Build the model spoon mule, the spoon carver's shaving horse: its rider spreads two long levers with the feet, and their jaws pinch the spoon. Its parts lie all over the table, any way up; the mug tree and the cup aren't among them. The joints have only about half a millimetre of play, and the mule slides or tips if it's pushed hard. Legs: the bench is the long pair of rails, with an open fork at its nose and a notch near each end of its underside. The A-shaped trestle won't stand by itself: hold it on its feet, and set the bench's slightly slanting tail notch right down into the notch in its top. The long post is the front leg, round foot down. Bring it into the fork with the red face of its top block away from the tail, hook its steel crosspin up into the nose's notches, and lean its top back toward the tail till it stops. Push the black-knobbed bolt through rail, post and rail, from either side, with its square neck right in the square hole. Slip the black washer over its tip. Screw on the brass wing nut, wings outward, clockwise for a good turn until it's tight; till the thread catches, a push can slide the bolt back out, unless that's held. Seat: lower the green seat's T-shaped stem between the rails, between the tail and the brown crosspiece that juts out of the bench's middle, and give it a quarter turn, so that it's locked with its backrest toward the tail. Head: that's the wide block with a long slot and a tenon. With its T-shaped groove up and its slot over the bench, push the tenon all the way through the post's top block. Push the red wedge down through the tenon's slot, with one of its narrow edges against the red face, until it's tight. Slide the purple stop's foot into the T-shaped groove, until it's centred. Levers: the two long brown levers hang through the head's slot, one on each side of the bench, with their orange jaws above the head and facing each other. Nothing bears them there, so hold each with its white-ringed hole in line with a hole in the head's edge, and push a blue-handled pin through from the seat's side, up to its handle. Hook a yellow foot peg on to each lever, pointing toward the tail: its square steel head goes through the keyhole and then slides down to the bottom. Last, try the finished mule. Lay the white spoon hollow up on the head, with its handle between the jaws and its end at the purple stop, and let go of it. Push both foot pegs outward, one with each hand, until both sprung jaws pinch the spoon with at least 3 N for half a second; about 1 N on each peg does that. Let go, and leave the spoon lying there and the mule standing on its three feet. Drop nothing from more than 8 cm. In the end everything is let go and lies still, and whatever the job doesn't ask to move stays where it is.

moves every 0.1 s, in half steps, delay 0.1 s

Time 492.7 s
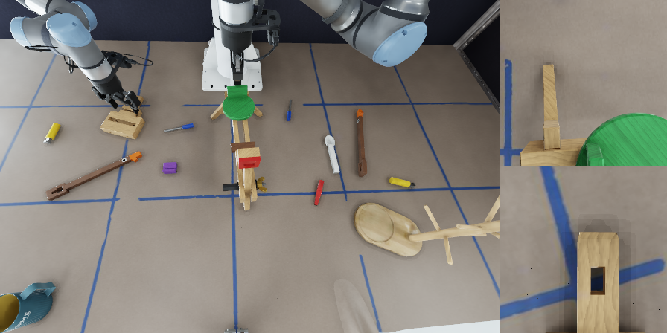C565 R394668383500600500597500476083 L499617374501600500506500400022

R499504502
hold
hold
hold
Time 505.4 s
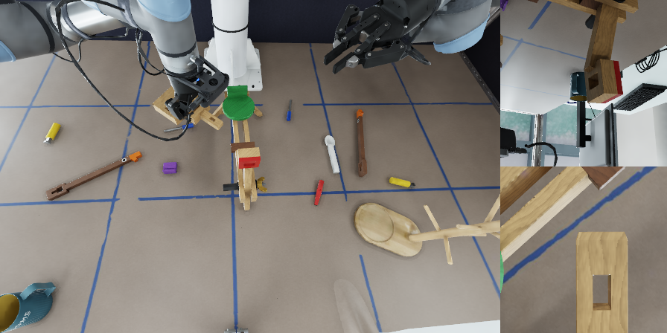C565 R471623348498600508442506418067 L542564331422538450554501416022

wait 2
R506498498500504500490
R520494490501514502490
R542486479501530502490
R568474467501548504490
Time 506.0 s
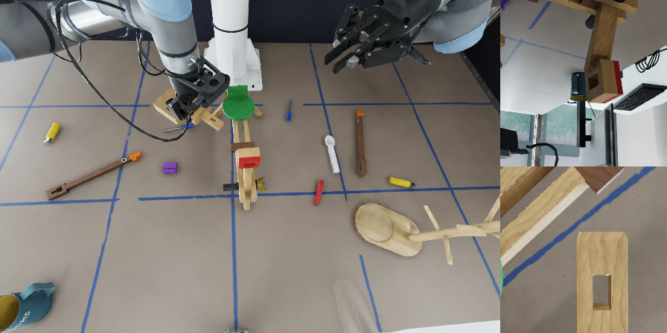C565 R472622348498600508440506420067 L542564331422538450554501416022

R591462456502564506490
R612450448502578506490
R623438443500586506490
R629428443500592508490
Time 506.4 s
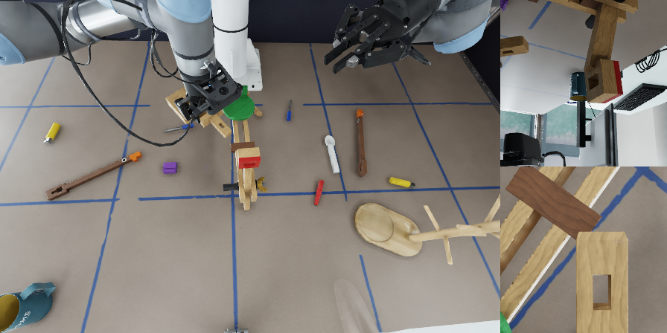C565 R482618343498600509423505437067 L542564331422538450554501416022

R626424446500590508490
R615424451502584508490
R597430461502572506490
R572446470501554504490
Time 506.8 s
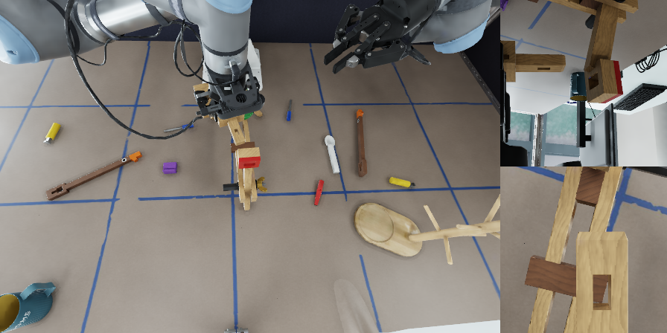C565 R497610336499599510405502470067 L542564331422538450554501416022

R547464482501536502490
R526478490501520502490
R513488496500510500490
R506494498
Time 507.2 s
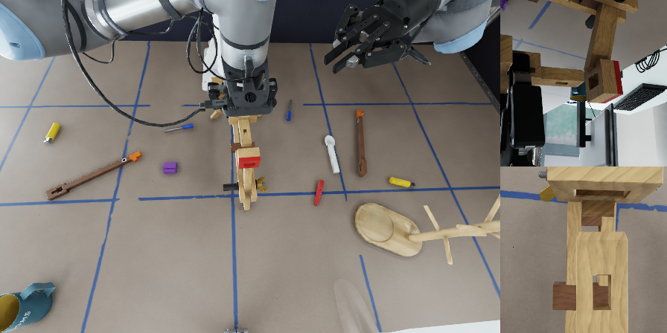C565 R504605334499599511401501487067 L542564331422538450554501416022

R504498499
hold
hold
hold
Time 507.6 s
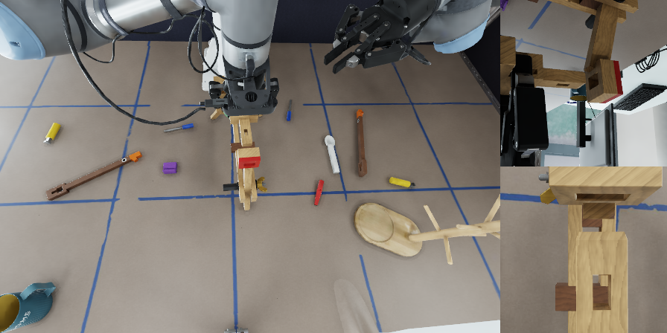C565 R504604333499599511401501489067 L542564331422538450554501416022

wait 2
R499500496
R499502490
R500502487
R502502485
R502502485
R502502485
R500502485
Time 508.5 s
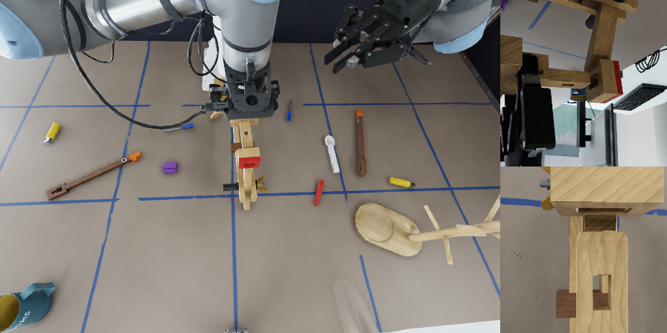C565 R504605332500599511401501489067 L542564331422538450554501416022

R500502487502502501490
R500502487
R501500489
R502500491
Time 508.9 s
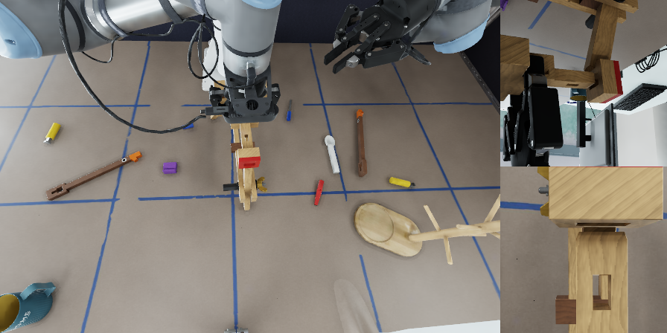C565 R504605330499599511401501489067 L542564331422538450554501416022

R502500491
R500500492
R500500492
R500500492
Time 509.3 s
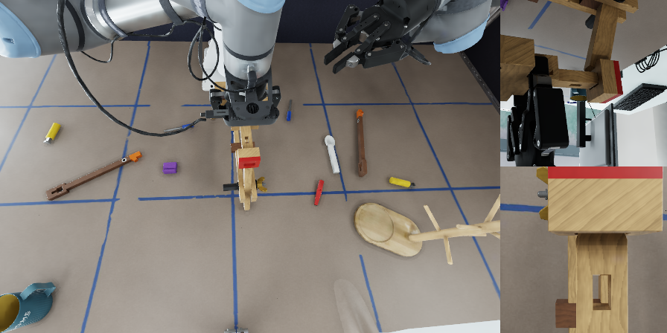C565 R505605329499599512401500489067 L542564331422538450554501416022

R500502492
R502502491
R502502491
R502502491
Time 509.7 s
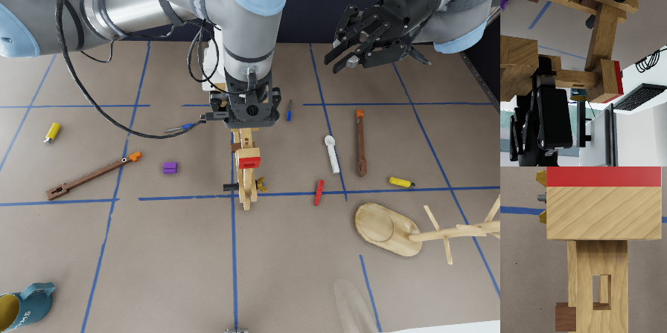C565 R505605328499599512401500489067 L542564331422538450554501416022

R500502492
R500502494
R499500496
hold
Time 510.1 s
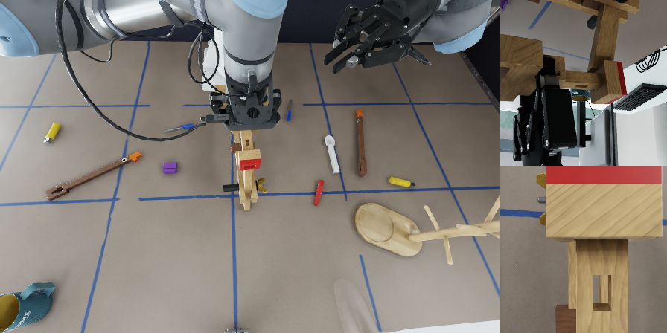C565 R505605327499599512401500489067 L542564331422538450554501416022

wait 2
L499498490501498502500
L498494465505494509500
L495484428508488521500
L492468383512480534500
L493450343518474547500
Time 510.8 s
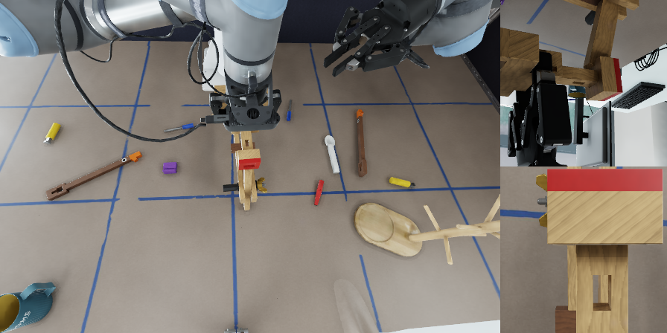C565 R505605327499599512401500489067 L541564327422536449556504417022

L492430311522470558500
L494408291524470566500
L498390284526470574500
L503376286527474576500
